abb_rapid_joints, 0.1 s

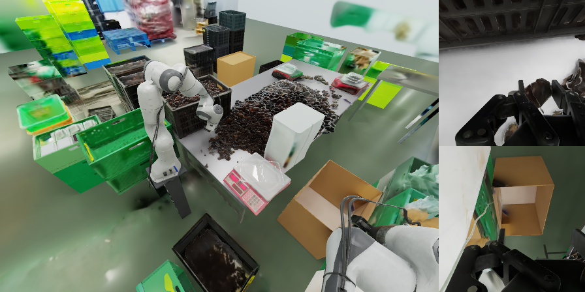R joints 3 -63 9 -160 5 125 7, 345 -440 399, 48 2 -88, 0 100 2, 87. L joints -2 6 10 -150 61 149 51, 426 625 71, 8 48 -88, 99 -17 -1, 41. Camera -131 -254 994, 40 54 -74, 80 -60 0
T_ROB_R: MoveAbsJ [3.4,-63.4,8.7,-160.0,4.6,125.5,6.8], vmax, fine, tool0;
T_ROB_R: g_MoveTo 87.3;
T_ROB_L: MoveAbsJ [-2.4,5.7,9.9,-150.0,60.6,149.0,50.9], vmax, fine, tool0;
T_ROB_L: g_MoveTo 41.0;

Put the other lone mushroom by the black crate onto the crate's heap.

T_ROB_R: g_MoveTo 87.4;
T_ROB_L: MoveAbsJ [-2.5,6.0,10.0,-149.6,60.7,149.2,50.7], vmax, fine, tool0;
